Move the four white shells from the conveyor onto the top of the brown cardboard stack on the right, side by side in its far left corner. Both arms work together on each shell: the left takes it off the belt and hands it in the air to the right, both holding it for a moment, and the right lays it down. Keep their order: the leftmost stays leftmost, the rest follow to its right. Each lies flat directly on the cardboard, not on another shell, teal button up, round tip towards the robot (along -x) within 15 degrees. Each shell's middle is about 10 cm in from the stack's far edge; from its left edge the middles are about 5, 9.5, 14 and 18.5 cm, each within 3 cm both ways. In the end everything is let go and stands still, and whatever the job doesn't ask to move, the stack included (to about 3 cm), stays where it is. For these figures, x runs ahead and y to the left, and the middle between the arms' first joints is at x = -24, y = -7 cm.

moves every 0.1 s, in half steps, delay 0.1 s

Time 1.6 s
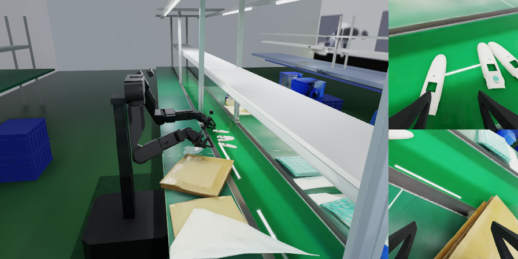C520 R526680655579561510540461417099e423674612 L548692786582555484481501402064e430664790

L530510532501504506500
L524512532503502508500
L523510523501504506500
L527504526501504506500
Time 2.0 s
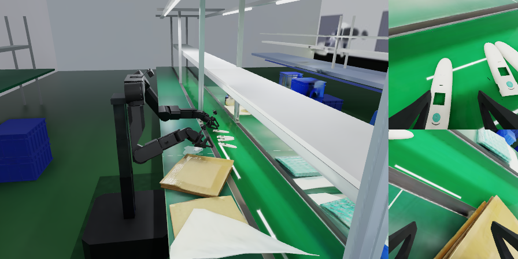C520 R526680655579561510540461417099e423674612 L553695788579558479475499403064e439657793

L522498529503502505500
L514502528503502505500
L511508524503502505500
L513508524503502505500
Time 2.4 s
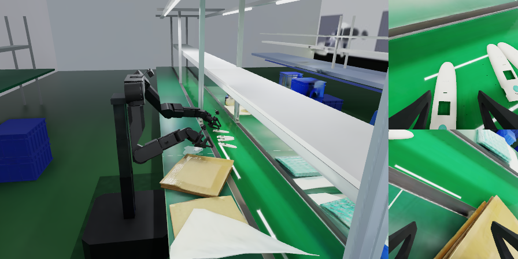C520 R526680655579561510540461417099e423674612 L556696790577559476472498404064e444652794

L513506522503502505500
L509502523
L505500521504500503500
L502500516
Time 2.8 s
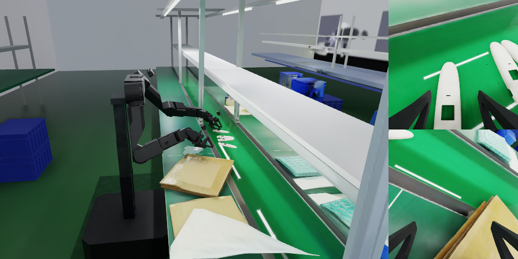C520 R526680655579561510540461417099e423674612 L558698791575561474469498405064e448649795

L504496517
L506490517
L506490517
L506490517
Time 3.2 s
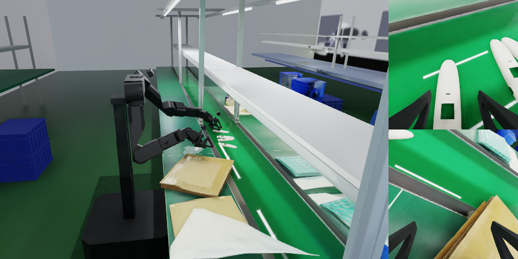C520 R526680655579561510540461417099e423674612 L558698791575561474469498405064e448649795

L504490513
L501498506
hold
hold
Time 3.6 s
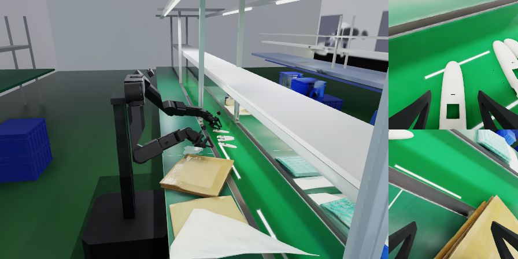C520 R526680655579561510540461417099e423674612 L558697793575561475470499405064e448648796

hold
L504500501
L506504503502498502500
L504510503501498506500
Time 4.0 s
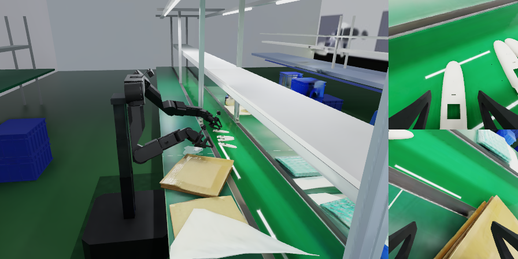C520 R526680655579561510540461417099e423674612 L559697794575562476470500404064e449647796

L500514498501498510500
L490522497504500515500
L485524494504500517500
L489518490503502510500
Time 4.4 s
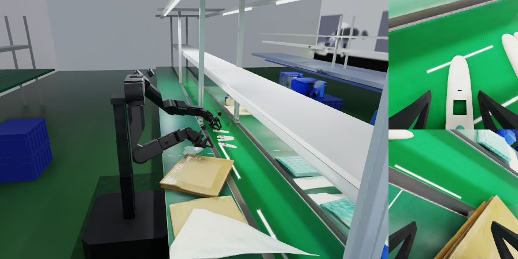C520 R526680655579561510540461417099e423674612 L557701796569570480472500404064e450646796

L491512489501502508500
L489516490501502510500
L491514489501500510500
L491514491501500510500
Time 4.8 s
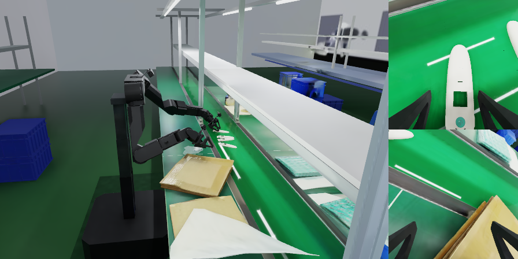C520 R526680655579561510540461417099e423674612 L555703796565574481472500404064e450646796

L493508489
L493508489499502506500
L491512489501502508500
L493510489
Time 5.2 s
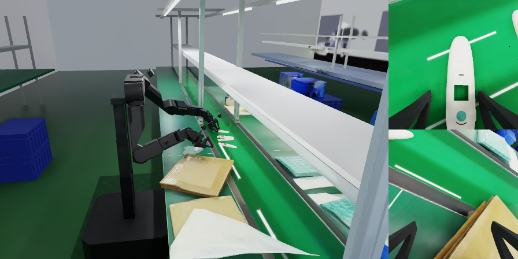C520 R526680655579561510540461417099e423674612 L553704797560578482472500404064e450646796

L496508487
L496510487
L496510485
L496510487
L496510487
L496508487
L497506490
L499504492
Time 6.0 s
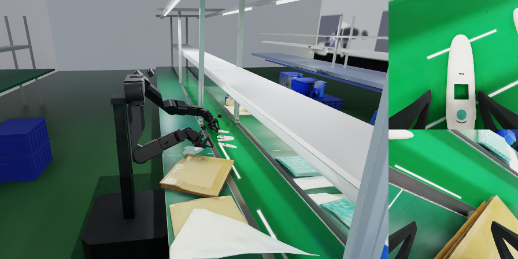C520 R526680655579561510540461417099e423674612 L553704797560578483472500404064e450646796

L499506494
L499504492500500502495
L499506494500500502495
L499504492498502500490
L499504494498500500490
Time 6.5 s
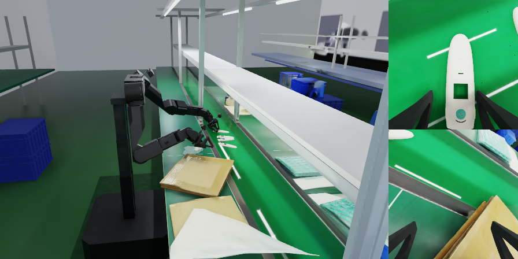C520 R526680655579561510540461417099e423674612 L553704797559579483471500404058e450646796

L499506496500500502490
L499506496500500500490
L498504498500500500490
L496504497500500502490
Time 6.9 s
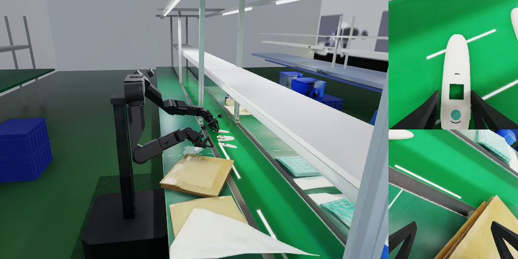C520 R526680655579561510540461417099e423674612 L553704796560578482471500404041e451646796

L496504499500500502490
L498504500500500500495
L498504500500500500495
R500488500 L506490497497500494495
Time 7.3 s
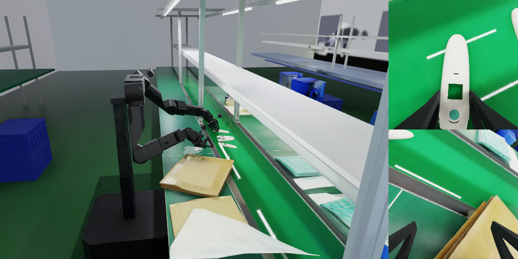C520 R526680655579561510540461417099e423674612 L553704796560578482471500404039e451646796

R500476500 L517476496496500487505
R503458506500494500495 L531452494497500477500
R504440513502490498495 L543432494496500471500
R508434515500482498490 L530414486497506477500
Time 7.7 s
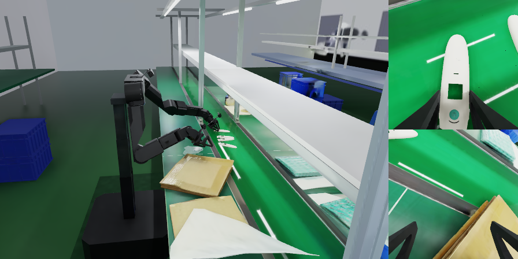C520 R525677657576564512544463419094e426673611 L556701795567572481471501404039e450647796

R505438521502476502490 L513406480500510488500
R507446519499476504490 L500406470501516490500
R507454521500478502492 L491414462503520492500
R505464521500480502494 L487422464505520493500
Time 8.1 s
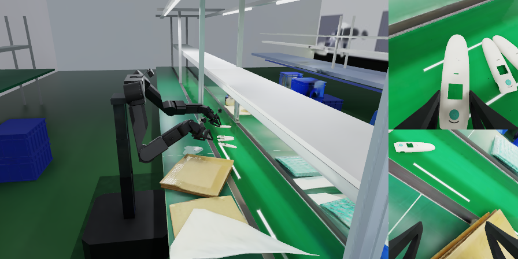C520 R525668662570567526559467426080e434670608 L555689787564571472461499408039e448649795

R501474524499480504500 L485426462503520492500
R501480524499480506500 L482432457503520492500
R503482523499482506500 L478436455505520493500
R507492511497488504500 L486450468503514492500
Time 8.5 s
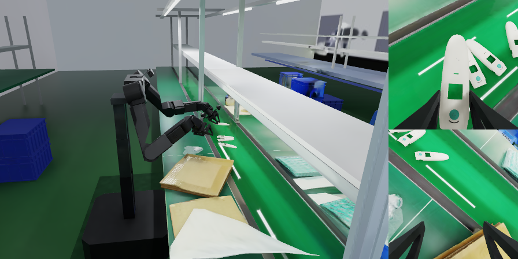C520 R525663668563569536570470435077e440667606 L550681777559572464448500415039e445651795

R506500513497488506500e531476478 L487454466503514492500
R501504518499482510500e534470472 L479454451503518496500
R505500519497480508500 L475452436503524494500
R507500519497480508500 L476456428501526494500
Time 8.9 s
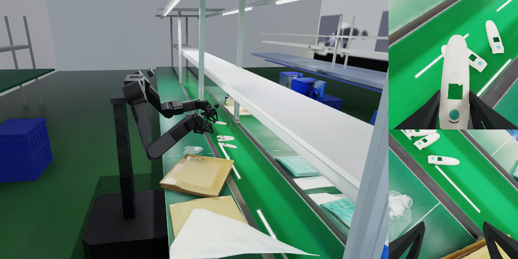C520 R525661672556571543578473444077e447663603 L545675769555573458439501421039e444653794

R503506523499480510500 L476464426503524494500
R505506519499482510500e539466481 L475472430503524496500
R506508517499482510500e540462477 L472476425501526496500
R506508515495480507500 L472478427503524496500
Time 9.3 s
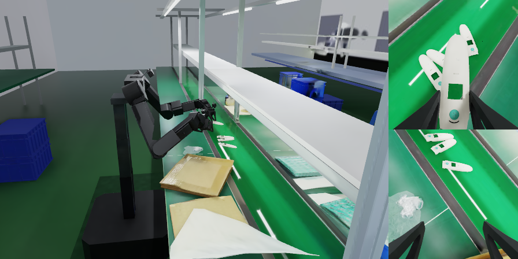C520 R524661678544573552587478456077e453659602 L539672756547573451427501432039e444655792

R505508519497482508500 L471482429503524496500
R503506523499480510500 L470484427503526496500
R503506525501480510500e541464494 L470484427503526496500
R507506521499482508500e544460492 L471484431503524496500
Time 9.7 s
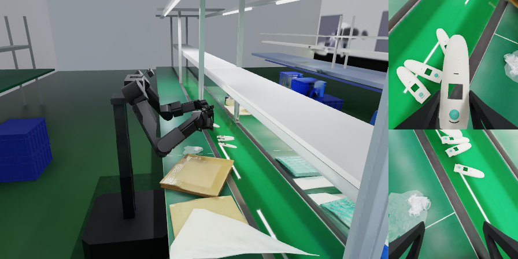C520 R523661683534575558593482468077e459654601 L534672745538575446418501443039e445656790

R506510515495480509500 L470486427500524498500e513486506
R508508517496480512500 L470486427500526498500e517480510
R507506519499484510500 L471486444507526495500
R507506523501480510500 L480478457507526495500
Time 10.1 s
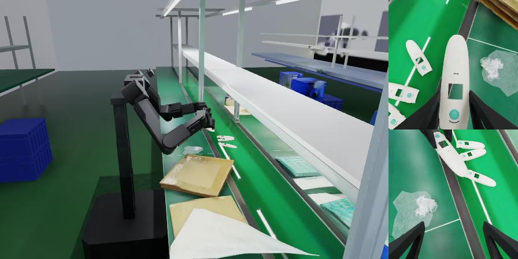C520 R524662687521577561598487483077e467648601 L526674729526575440409498458039e447655788

R499506534500472512500e550458515 L479470445505530495500
R505506535500472512500e558452520 L485472445503528494500e541458510
R507508523498474512500 L489472446501524494500e541456512
R507524519498482512500 L497480477507516495500
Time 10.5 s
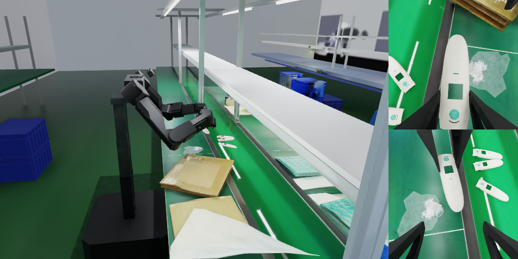C520 R523661693501577564600495505077e476641605 L519673716512576436402497478039e451652787

R504532529499484510500 L504480499505508495500
R501522522499492508500 L509480509503502494500
R504518517 L511478510e513470524
R502516514500498502500e509496509 L511480510e513468526
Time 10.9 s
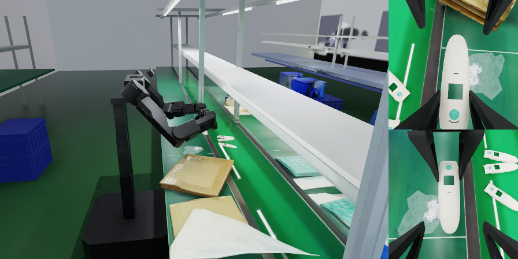C520 R523665696493577564599499512077e480640609 L518673714510577436402497481039e454650788

R499520520e508498513 L511480520505502495500
R500520516 L512478516503500494500
R500512514 L512478512501500494500
R500514514 L509484511
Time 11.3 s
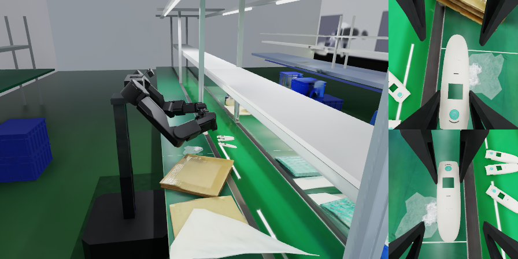C520 R523668699493577564599499512077e480640610 L519671715510577437402498482039e455647790

R498516514 L505490509
R498518514 L502494502e504484513
R497514510 L502494498e505486511
R497512506
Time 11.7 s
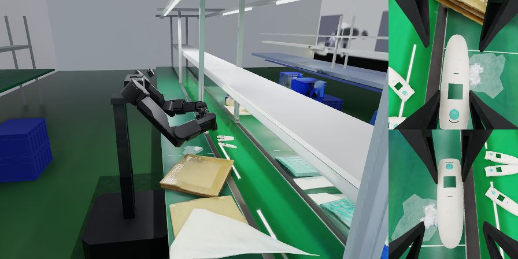C520 R523669701493577564599499513077e481640612 L520670716512577437402500481039e455646791

R497510504
R497510504
R497508504
R497508504
R497506504
R498504502
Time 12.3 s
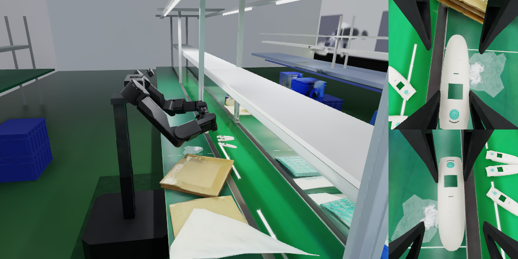C520 R523670701492577564599500512077e481641612 L520670716512577437402500482039e456645792

hold
hold
hold
R498502500500498500480
R494502499500496500480
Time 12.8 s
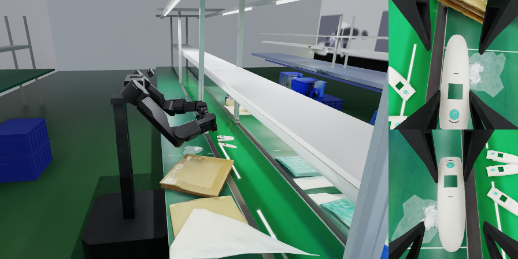C520 R523670701492577564599500513072e481641613 L520670716511577437402500482039e456645792

R496502499500496500460
R496500499500498500460
R500498500500500500460
R500498500500498500468
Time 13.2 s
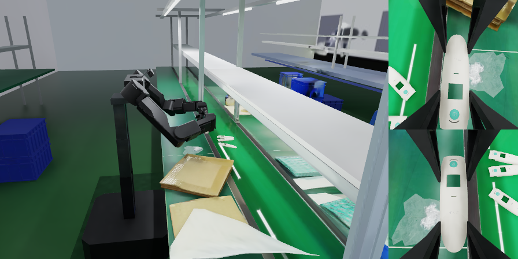C520 R522671701491577563599500514033e481641613 L520670716512577437402500482039e456645792

R500498500500498500468
R500498500500500500468
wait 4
R500500500500500500505 L500500500500500500524
L500500500500500500524
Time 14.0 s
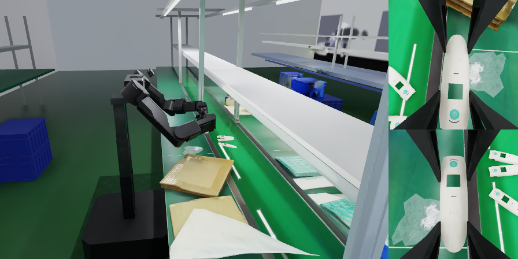C520 R522671701491577563599500515033e481641613 L520670716511577437402500482042e456645792

L500500500500500500516
hold
hold
hold
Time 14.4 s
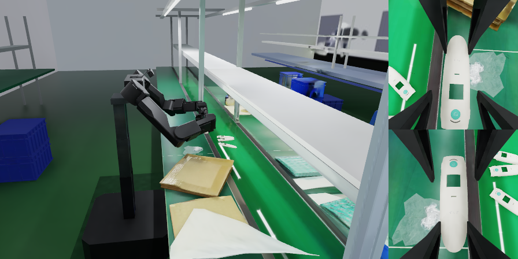C520 R522671701491577563599500515033e481641613 L520670716511577437402500482061e456645792

hold
L499494506
L499488510
R501500494 L499476522500498498500
R501500490 L500466528
R503500476500508500500 L511470534501488494500
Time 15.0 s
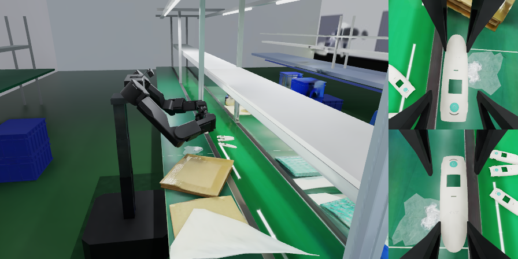C520 R522671701491577563599500515033e480641611 L519667719511577437402498481061e455643794

R507498465502516498500 L523476536499478494500
R508498445505528497500 L535486539497470494500e481498522
R505498436503534494500 L544498545495466495500e479504517
R499496435505534495500 L545514551496464497495
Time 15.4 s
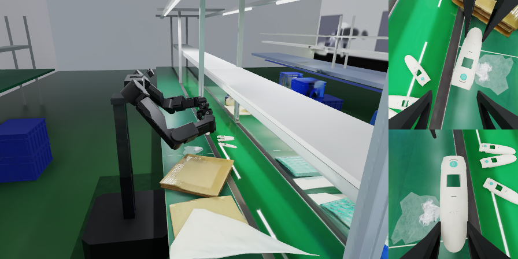C520 R524672692503576565600500496033e474644605 L527663727527575440408503462061e453642798

R501492437505536493500 L550518549494462497495
R499490462503520494500 L522524529496480501494
R495490465503518494500 L524532532496478501500
R506490456505528493500 L541540542496468499500
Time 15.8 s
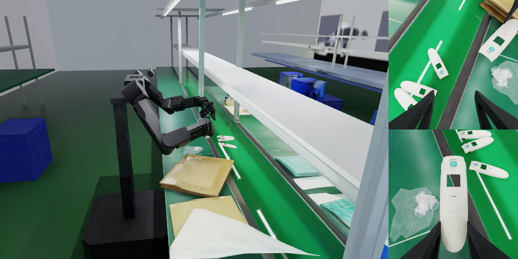C520 R525672684516575565598498478033e465647598 L535662733540572443415505447054e451643799

R498494459503522494500 L526540534495476503500
R496500453500522498500 L522548527495478505500
R504490456503526494500 L536552533494472501500
R502490460503522494500 L528552528495476503500
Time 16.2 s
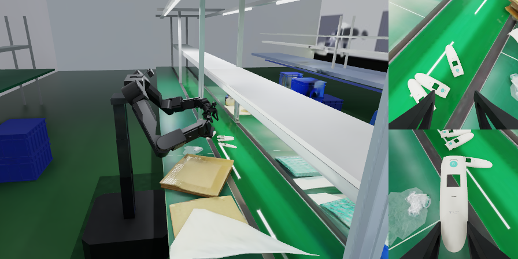C520 R527671675531572562591497458033e457650593 L544666743554569452429507430053e449645798

R498498455501522496500 L526558520495478505500
R502492456503526494500 L534560519494474501500
R500492460503522494500 L528558518494476503500
R500492456501524494500 L525564522493476505500
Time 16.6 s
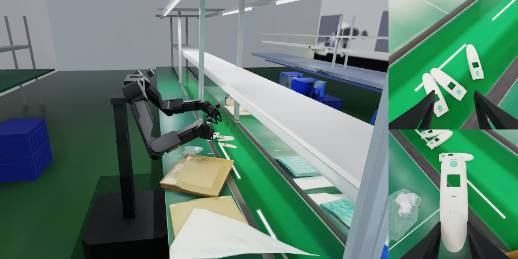C520 R528672667542571557582497443033e449652590 L551672750563567460442506419053e449647796

R504490454503528494500 L533566525494472503500
R500490460503522494500 L526560518494478503500
R500494456501524494500 L524566517494476503500
R503490446503532494500 L531568524492468501500
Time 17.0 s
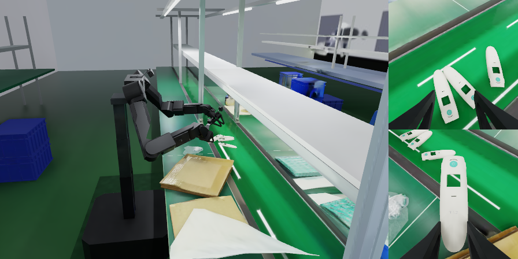C520 R530672659554569549570496428033e443654588 L559678756572563470458505410053e450649793

R499492462503522496500 L517564510493478505500
R499494462503522494500 L510570503495480507500
R505494450503532494500 L515570508494474501500
R502504440505538495500 L510582501494476503500
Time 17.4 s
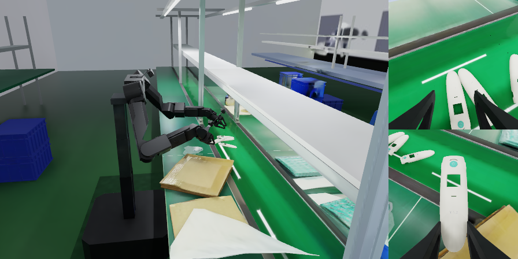C520 R531672647565567536552495415033e436656587 L565685762578560482476503403053e452651788

R501508448505536495500 L499584492493480507500
R500516454507534495500 L489572488495488507500
R502516456507532495500e464534529 L486558486497496506500
R500512472505522497500e474526525 L486544488499498506500
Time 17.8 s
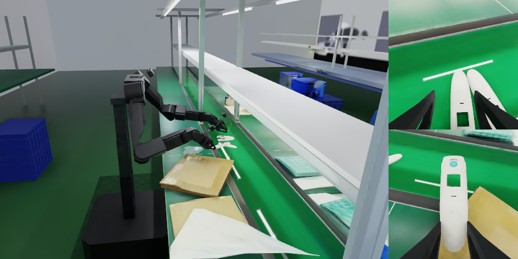C520 R532675636574564520529496405033e430660590 L567693763579560488485501401053e453653784

R501518480506522499500 L488534486499498506500
R501520476502522498500 L489530480
R499524480504520499500 L489528478497502506500
R498524486502514500500 L486530482497502506500
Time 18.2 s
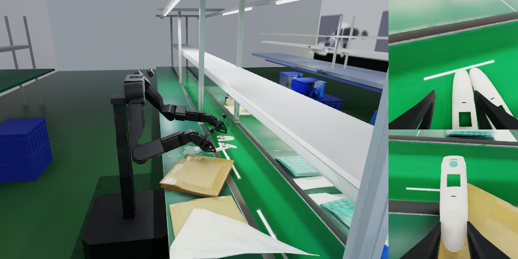C520 R533677632578561511516498401033e427664594 L567694764579560489486501401053e453653783

R498522488502512502500 L488528484
R499520490502514500500 L490524486
R499522492502514500500 L493514491
R497524495504512503500
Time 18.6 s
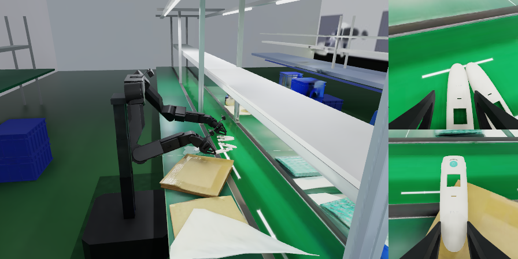C520 R533679630579561506508499400033e425666597 L565698761578562488485500401053e453654782

R497520494502508502500
R497516495500506500500
R497518494500508500500
R496518497502506502500
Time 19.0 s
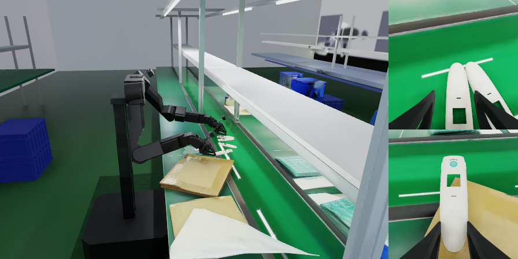C520 R533681630580560502503499400033e425667599 L565698762578562488485499401053e453654782

R496514499
R499508496
R499506496
R498506498
R498506498
R498506498
R498504498
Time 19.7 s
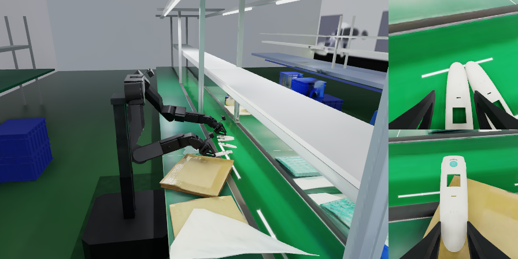C520 R533683630579561502502500400033e425668600 L565698762578562488485499401053e453654782

hold
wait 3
R500502498 L492508497501504508500
R502504498500502502500 L485518492502508514500
R500508498499502506500 L478524497505504521500
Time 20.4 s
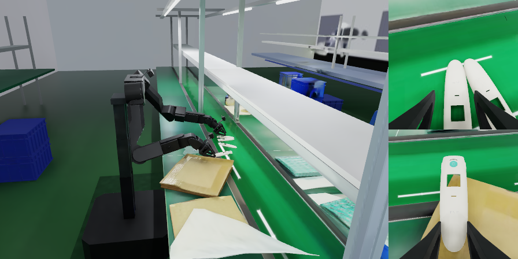C520 R533683629579561501501500400033e424668600 L564700760574565486483499402053e453654782

R500508500501500508500 L475524509507500523500
R502504502 L485512506504500515500
R497506504499500508500 L489508505503500510500
R492510503500500512500 L489508505501500510500
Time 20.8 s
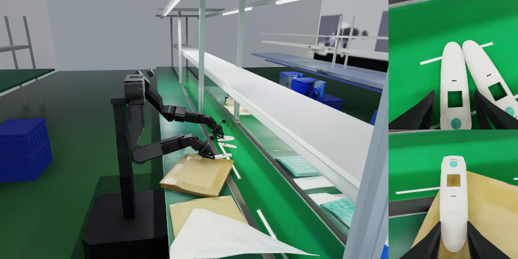C520 R531687628574567500500500400033e424668600 L560704761565575488483500402053e453654782

R497502504501498508500 L493506505501500506500
R497502504499498506500 L497504506
R497502504499498506500 L497504504
R495504505499498508500 L497504506
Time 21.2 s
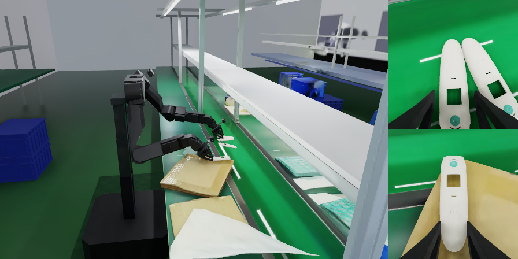C520 R529689628570572499499500400033e424668600 L559704760564576488483499401053e453654782

R495504505499498508500 L497504504
R499500506499496504500 L497504504
R499498504499496504500 L497504504
R495500503499498508500 L497504504
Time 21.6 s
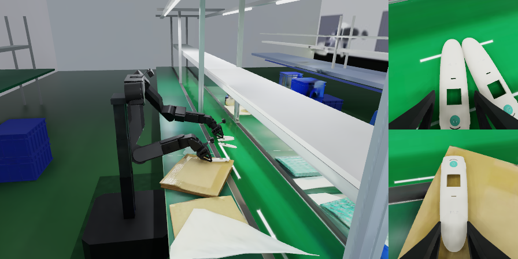C520 R527691628566575499499500400033e425668600 L559704760564576488483499401053e453654782

L497504504
R503494505 L497504504
R506494503 L497504504
R506494503 L497504504
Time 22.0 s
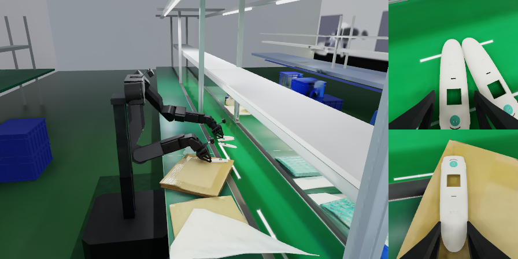C520 R527691629564577499499500400033e425668600 L559704760564576488483499401053e453654782

R504494503 L497504504
R504494501 L497504504
R502496498 L497504504
R502496500 L497504504
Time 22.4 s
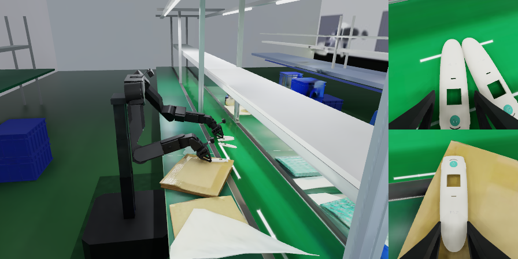C520 R527691629564577499500499400033e425668600 L559704760564576488483499401053e453654782

L497504504
L497504504
R502498500500500498514 L497504504502502502495
R502498500500500500513 L497504504502502502495
R500500500502500500510 L497504504502500502490
